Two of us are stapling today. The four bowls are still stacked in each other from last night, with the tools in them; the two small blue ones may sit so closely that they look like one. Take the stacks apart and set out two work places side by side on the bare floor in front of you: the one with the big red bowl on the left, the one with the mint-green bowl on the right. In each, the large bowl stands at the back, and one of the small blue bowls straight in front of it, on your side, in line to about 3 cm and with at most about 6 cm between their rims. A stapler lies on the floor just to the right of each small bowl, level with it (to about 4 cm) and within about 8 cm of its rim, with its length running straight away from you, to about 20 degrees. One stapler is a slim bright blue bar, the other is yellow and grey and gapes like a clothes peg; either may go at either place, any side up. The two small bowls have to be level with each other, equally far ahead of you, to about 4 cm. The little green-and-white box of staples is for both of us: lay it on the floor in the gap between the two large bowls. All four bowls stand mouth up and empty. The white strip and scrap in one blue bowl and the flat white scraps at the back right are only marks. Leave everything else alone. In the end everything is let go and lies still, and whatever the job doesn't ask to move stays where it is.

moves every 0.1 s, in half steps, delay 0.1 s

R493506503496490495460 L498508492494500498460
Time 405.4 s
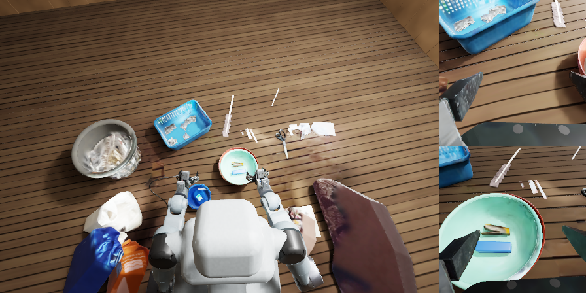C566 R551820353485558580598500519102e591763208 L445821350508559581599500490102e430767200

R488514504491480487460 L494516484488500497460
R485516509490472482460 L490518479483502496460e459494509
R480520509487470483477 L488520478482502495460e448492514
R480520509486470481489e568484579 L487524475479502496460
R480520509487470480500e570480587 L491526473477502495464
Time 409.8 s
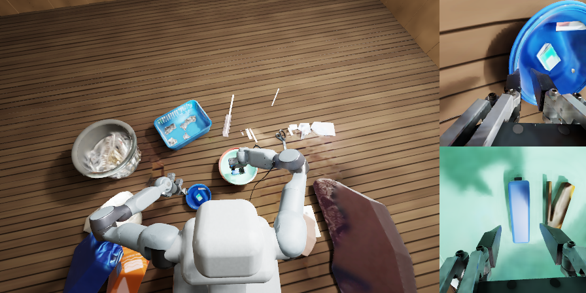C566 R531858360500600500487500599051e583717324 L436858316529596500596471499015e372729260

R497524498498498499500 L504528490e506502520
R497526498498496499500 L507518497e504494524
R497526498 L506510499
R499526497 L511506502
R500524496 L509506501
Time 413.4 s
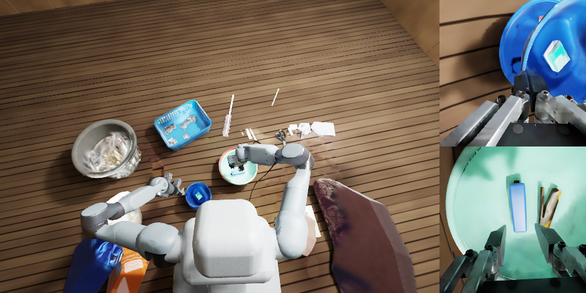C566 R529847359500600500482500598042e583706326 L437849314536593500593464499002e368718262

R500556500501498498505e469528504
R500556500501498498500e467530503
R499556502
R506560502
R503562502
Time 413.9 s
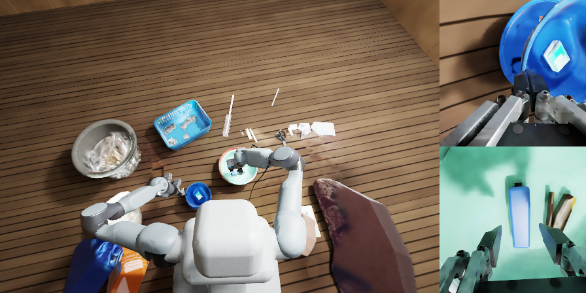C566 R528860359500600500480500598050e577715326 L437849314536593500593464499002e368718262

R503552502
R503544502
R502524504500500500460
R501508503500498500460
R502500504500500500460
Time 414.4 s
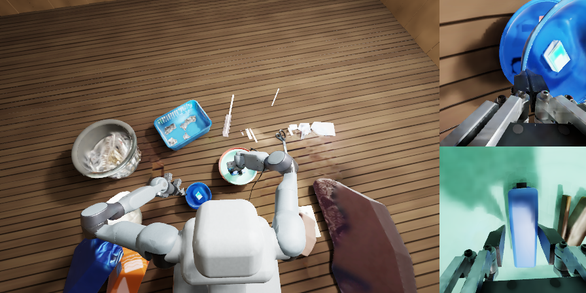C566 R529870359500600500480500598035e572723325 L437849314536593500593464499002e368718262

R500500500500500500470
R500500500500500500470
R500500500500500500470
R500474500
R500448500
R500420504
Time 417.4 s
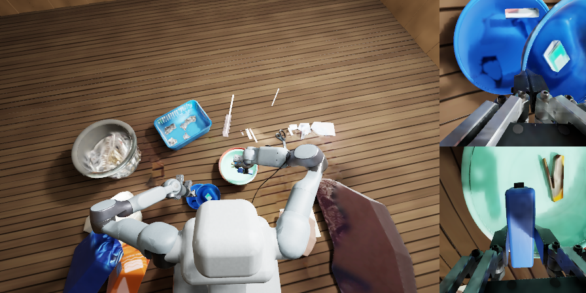C566 R539839352500600500519500598031e595699321 L456850311535594500594465501002e372725268

R546498465498536499490 L577500480498500499499e523524531
R548498466499536497490 L577500480
R541498465498538499490e534490479 L576500482
R539500461497536501490 L575502479498500499499
R546504465500536500490 L575502479
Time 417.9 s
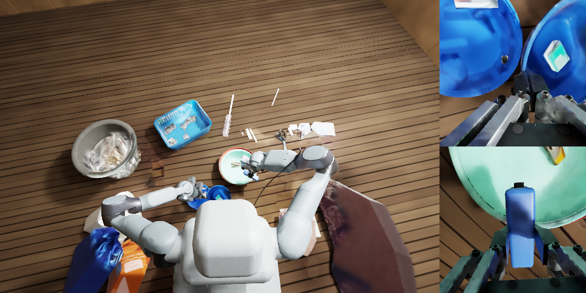C566 R549838344500600500551500586031e603695317 L475850308535594500594465501002e378732274

R544506461500538500490e534492476 L575502479
R541510455499538502490e525488480 L577502480
R548512457498536499490 L576502482498500499499
R555522454498536499490 L575504483e545548512
R552528452497534501490 L571506488e547550508
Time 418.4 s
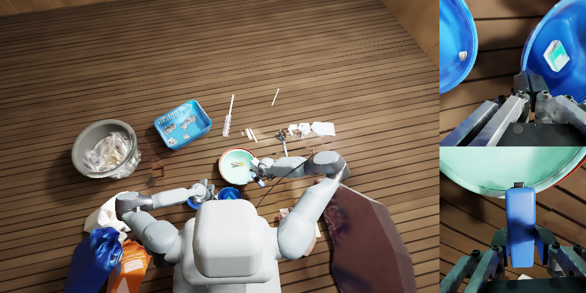C566 R560840336500600501577500564030e611694311 L493851304536593500593465502002e388742280

R551534449497532501490e517502485 L573504494498498499499
R551538454498528499490e511502490 L573504497
R551542457499520497490 L572504498
R547546459498518499490 L574506499
R548550457498516499490 L572506506
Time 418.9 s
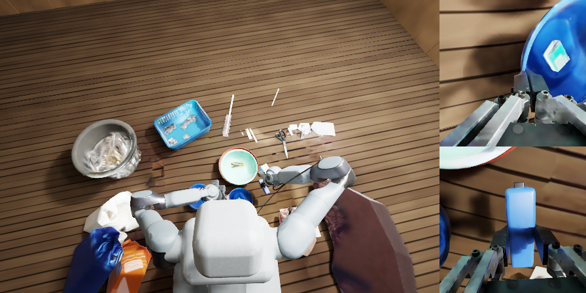C566 R571849326500600501590500544030e617697306 L511852303536593499593464503002e400752284

R546550461498516499490 L570508509
R545554460497516501490 L568512512e567538507
R544556464497520501490 L567514514e567536502
R542558467498528499490 L559528519
R533556474498530499490 L546538524
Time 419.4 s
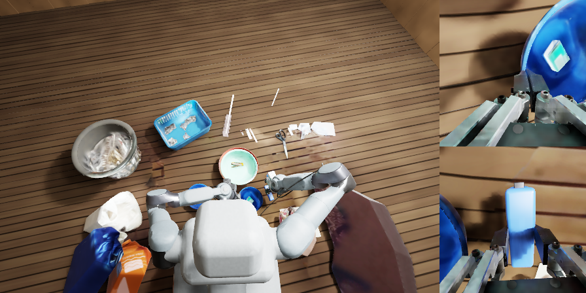C566 R581861318500600500596500529030e619704302 L529854306536593499593464503002e415760287

R521538482500520500490 L523532519
R513528491500516500490 L509530515
R503522495500518500490 L506530513
R505522496500518500490 L506530513
R503518495500514500490 L505526508
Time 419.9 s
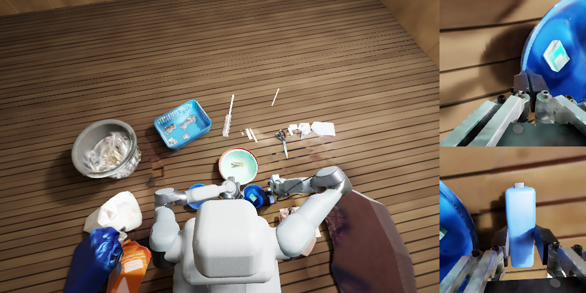C566 R585869315500600500599500511030e619711300 L534862311536593500593464504002e424762289

R505514496500510500490 L505520503
R502514497500506500490e503516492 L502516501
R501514498 L503514499
R502514497498504499490 L503516499
R503514495 L504516498
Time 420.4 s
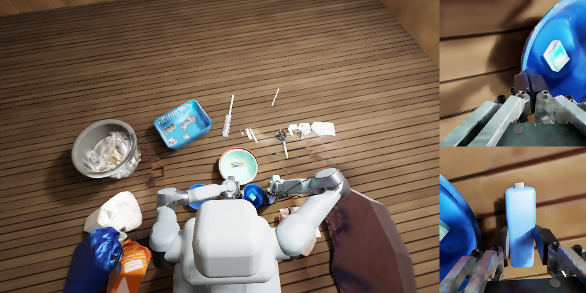C566 R585873315500600500600500505030e619714299 L534866313536593500593464504002e426763289

R499514497 L501516498
R502510497 L501510498
R501506498500502500521 L498506496499502502525
R498502499500502500521 L496506495499502502525
R498502496499502502519 L496504495499500502520e503506492
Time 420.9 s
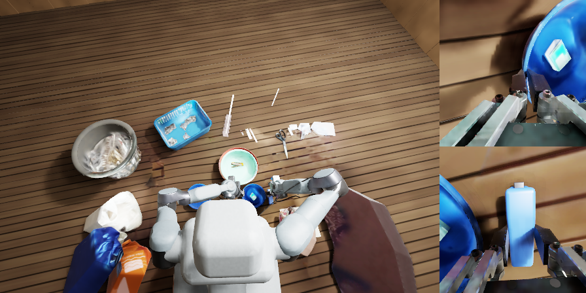C566 R586875315500600500600500503038e618716300 L535868314536593499593464503013e427764289

R499502497499502502507 L499502494499500502506e503506492
R500502496 L500502496
R502502497
hold
hold
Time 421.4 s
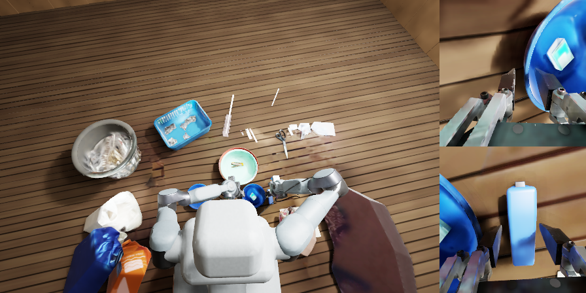C566 R586875315500600499600500503050e618716300 L534869313536593499593464504025e428764288

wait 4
R500464500500498500500 L488466500
R500430500 L474432500
R490402508502486501500 L460420510502498497540
R481392512502474501500 L454426513502496497540
R468408525502470501513e524450477 L445452512501494498540
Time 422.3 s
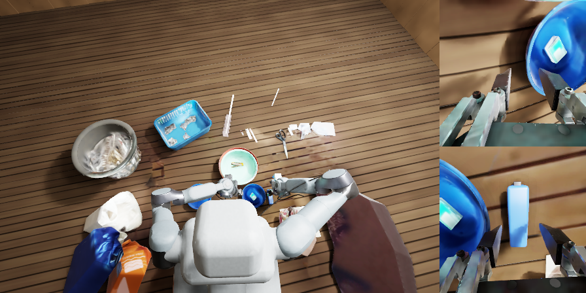C566 R586861316500600499600500509050e624707296 L528858314535594499593465505045e419761288

R461430532500470500513e509468494 L449466513500492496540e444488472
R467456529502478501510 L461482509500494496536e461494473
R464468539502476501500 L457484508501492498524
R458474540500470500500 L448480512500490496510
R450478553502468501500 L434478515500490496500
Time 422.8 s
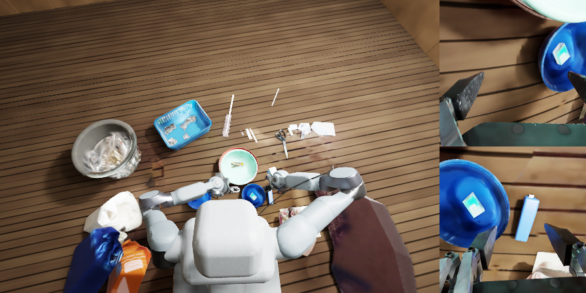C566 R578848322500600499595500532063e624699296 L515851317537593502592463510100e406757283

R452486557502470501500e450480561 L434478515501490498500
R454492558503470499500e440478569 L439476514500490496500
R458492559502468497500 L439476514500490496500e450476463
R460494553501468498500 L434478515501490498500e452476460
R456494555501470498500 L438478513500490496500
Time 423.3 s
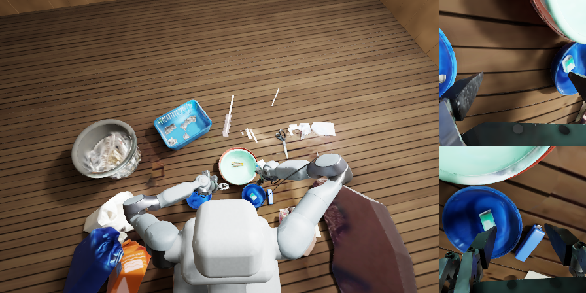C566 R567845333500600499584501554063e614695309 L499847321539592505590461518101e393751277

R455494557501470498500e423476558 L437478514500488496500
R450492561502470501500e413470559 L434480515501488498500
R461492561504468498500 L438478515500490496500
R465494558504470498500 L437478514500490496500
R457494556501470498500 L433478517501490498500
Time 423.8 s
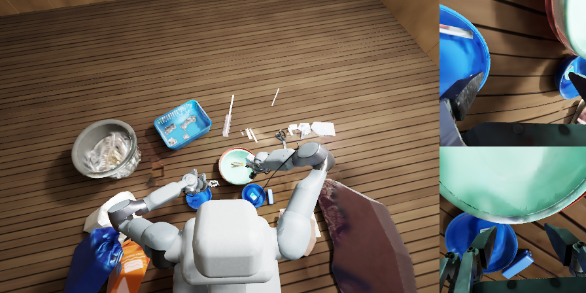C566 R553844347499600499564501577063e595691322 L481842325540591510587458527101e382742268

R456494558501470498500e410478538 L437478514501490498500
R455494559503470499500e404478536 L435478516500490496500e469468464
R461492561504470498500 L435478513500490496500e471468463
R464498560502470497500 L434480515501488498500
R458500559501468498500 L434480515501488498500
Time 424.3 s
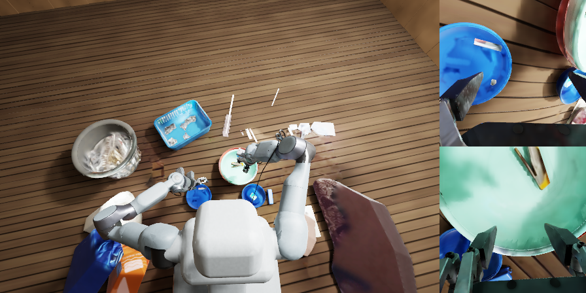C566 R541842359500600499542501591063e576689329 L465837328541590514583457534101e373732260

R457512556503468499500 L435478516500490496500
R461522554503468499500 L431480515500490496500
R466540542501470498500 L430482517501488498500
R474546538501472498500e468564501 L434482515501488498500
R488534523501482498500e495550497 L460488510501494498500
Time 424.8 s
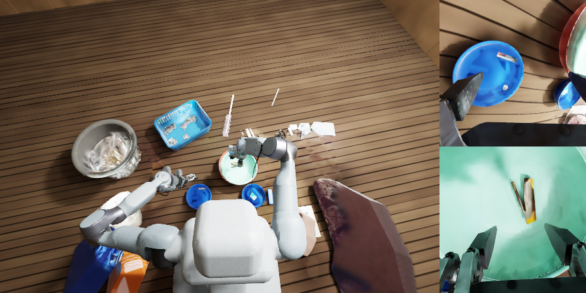C566 R531846370500600499517501599063e562695332 L450832332542589518579454541101e368723255

R489530517502492501500 L470492507500496500500
R494534513502492501500 L478492505500496500500
R493536507500490500500 L471492508500494500500
R497530505501490498500e503540492 L479492508
R498514506501494498500e516528494 L488494504
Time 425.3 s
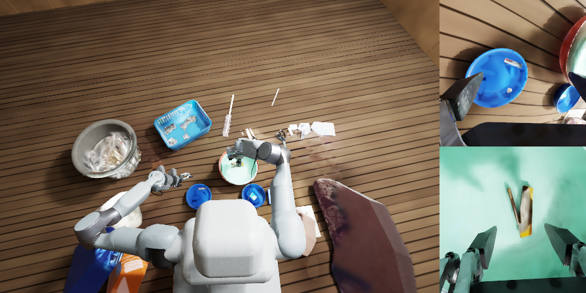C566 R528855373500600499506501600063e559706331 L442830333542589520577454544101e366719253

R494512501 L495496504
R495514504502498501500 L501496503
R499516502 L501496503
R497516501500496500500 L501498503
R499516502500494500500e509526494 L501498503
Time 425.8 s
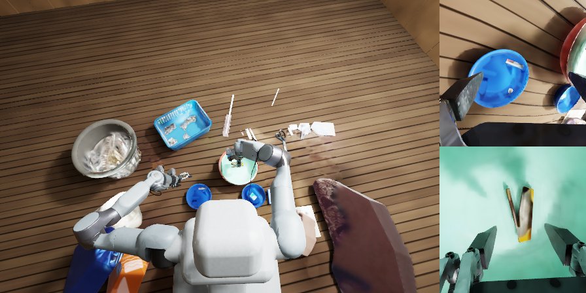C566 R528859374500600500503500600063e561712330 L440830334541589520577454545101e366718252

R501516503e513528491 L499498502
R496510500
R496502502
R501500503
hold
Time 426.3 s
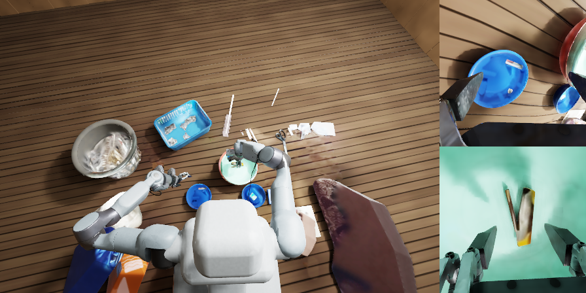C566 R528862374500600500500500600063e562716329 L440829334542589520577454545101e366718252

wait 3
R500514500
R502526501500496500500
R502536501
R505538503
R505534503e499546483
R503530502e504544483
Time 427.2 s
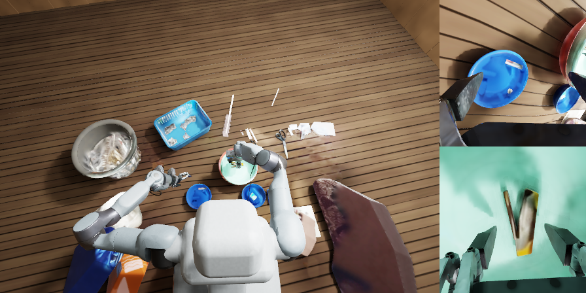C566 R528869375500600500498500600063e559723327 L440829334542589520576454545101e366718252

R497516501501502503460
R501504503500500500460
R500498504500500500460
R500500504500500500465
R498500499500500500473
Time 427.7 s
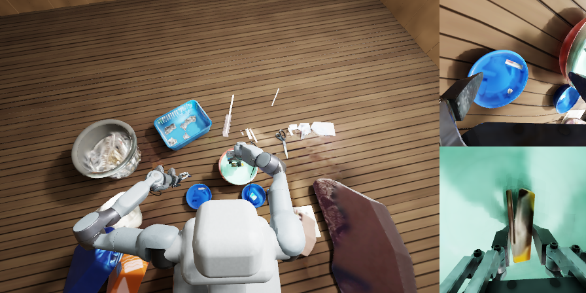C566 R529872375500600500498500600026e559728325 L440829334542589520576454545101e366718252

R498500499500500500476
R498500499500500500476
R500500500500500500476
R500462500
R499424502
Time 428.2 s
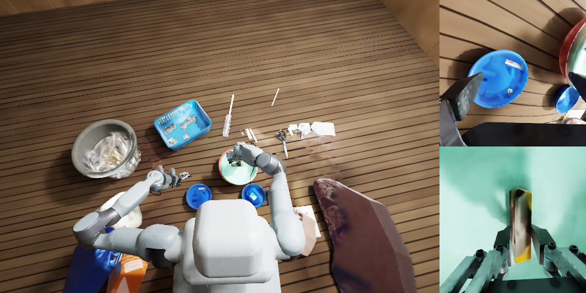C566 R529871374501600499498501600025e560726325 L440829334542589520576454545101e366718252

R497390508
R493380503e564406515
R492392497e560420507
R490406496
R493448496
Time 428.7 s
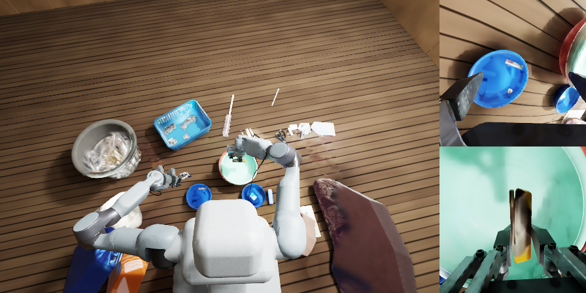C566 R529849375501600500498500600025e572708329 L440829334542589520576454545101e366718252

R498480499
hold
hold
hold
hold
hold
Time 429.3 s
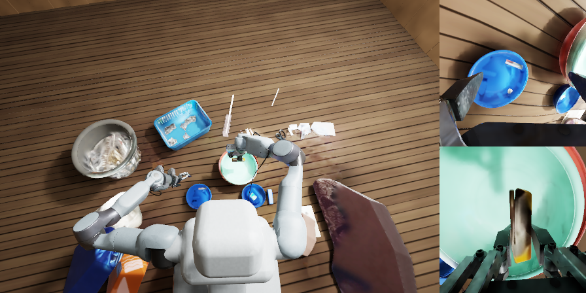C566 R528842375500600499498501600025e574704329 L440829334542589520576454545101e366718252

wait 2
R489498484500512500490
R478498467500524500490
R464498451499530502490
R461500442499534502490
R459500441499536502490e468460513
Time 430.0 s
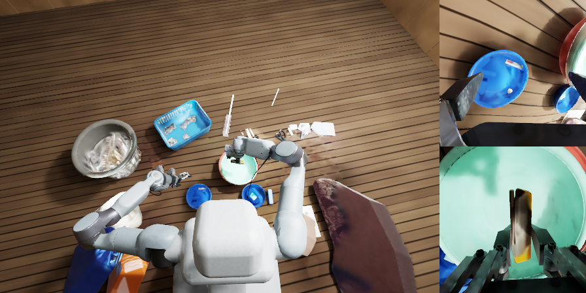C566 R525842369500600500517500598025e576704329 L440829334542589520576454545101e366718252

R467498444501532498490
R473496450502532497490
R471500441499534497490e475480506
R465498443499532497490e480490506
R466498445500532500490
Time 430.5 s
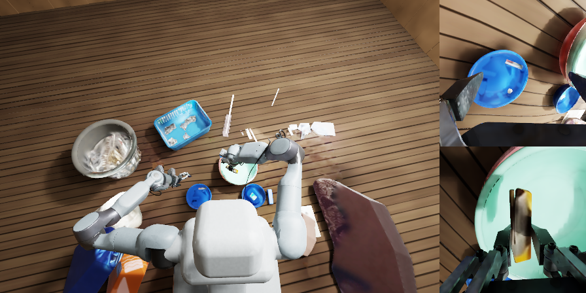C566 R516841355500600500550500587025e571698330 L440829334542589520576454545101e366718252

R463498446500534500490
R462500440499534502490e487504501
R459500441499534502490e482502503
R466500445501534498490
R463504443500534500490
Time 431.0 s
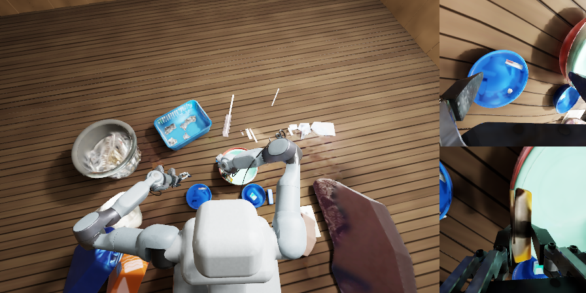C566 R507840342500600500575500566025e569699331 L440829334542589520576454545101e366718252

R458510435499534502490
R460518437499534502490
R460524439497532501490e512582484
R463534443498528499490e517600477
R463544446499526502490
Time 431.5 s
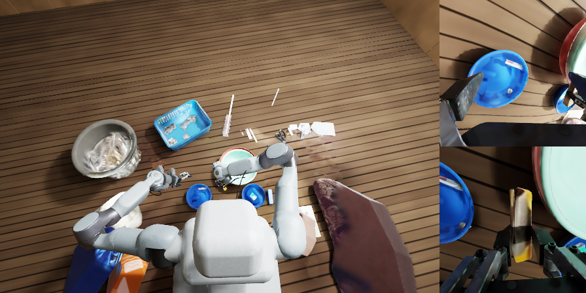C566 R500843330501600500591499542025e568708330 L440829334542589520576454545101e366718252

R468552454499520502490
R475556461499516502490e496584469
R480562468500514500490e500592462
R483566468497514501490
R483566475498516499490
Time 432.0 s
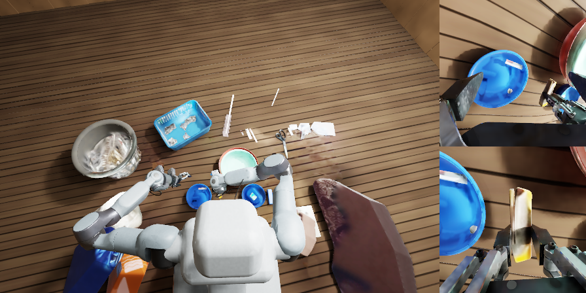C566 R493857319500600500597500525025e568731322 L440829334542589520576454545101e366718252

R485560483500516500490e489566462
R490540486500512500490e501556465
R496534488500514500490
R496534495500516500490
R496534495500514500490
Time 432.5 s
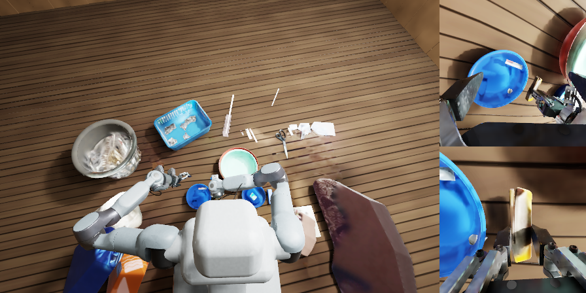C566 R490869316500600500599500513025e566743315 L440829334542589520576454545101e366718252

R493526496500512500490e501536472
R493520496500510500490e504536472
R497518493499508502490
R503518499
R502518501
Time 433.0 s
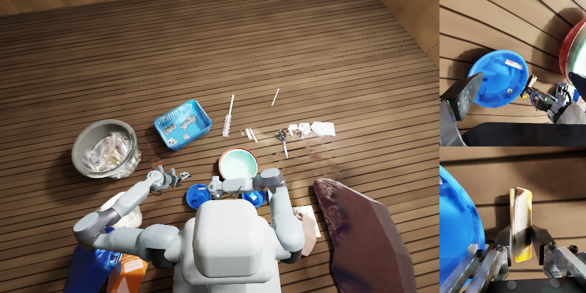C566 R489874315499600500600501505025e566749310 L440829334542589520576454545101e366718252

R501518498501502498490
R498514496e500522478
R498508496500502500540e503520481
R500504496497502501540
R503502499498502499535
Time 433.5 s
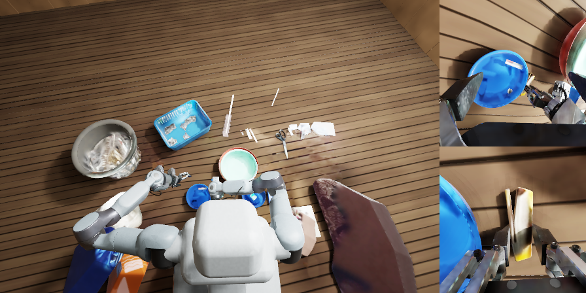C566 R489877315500600500600500503028e565752308 L440829334542589520576454545101e366718252

R503502499500502500516
hold
hold
hold
hold
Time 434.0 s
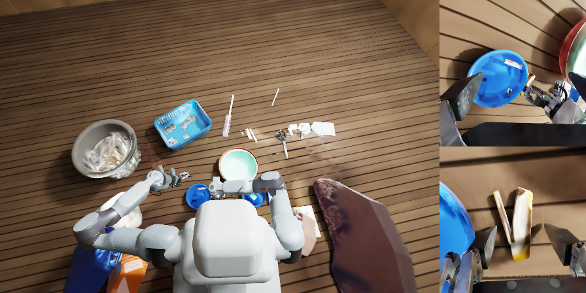C566 R490877315500600500600500503063e566752308 L440829334542589520576454545101e366718252

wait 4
R500470500
R500440500
R495442504
R503442507502506504465e541494495
R519436507501512506465e560494488
R522432507500514507473
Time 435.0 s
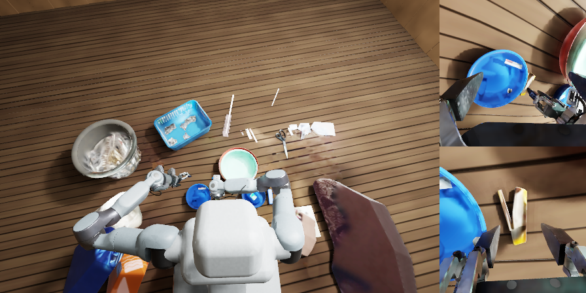C566 R490866315499600500600501501055e571750309 L440829334542589520576454545101e366718252

R530440509502512508491
R543446518504514509500
R535470513501510506500
R532476513503510507500
R543478518503514507500
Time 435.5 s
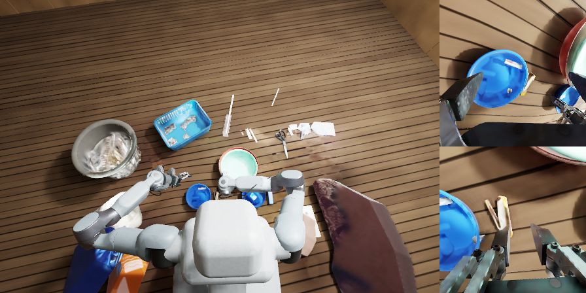C566 R499854319494600502599507489028e588745307 L440829334542589520576454545101e366718252

R565480525503516507500e573484463 L520504506501500498460
R558478525504516509500e572486458 L540506511501500498460
R561482520504516509500 L560510514500500500460
R561482520502516508500 L566510516500500500461
R562482522502516508500 L573510516501502498473
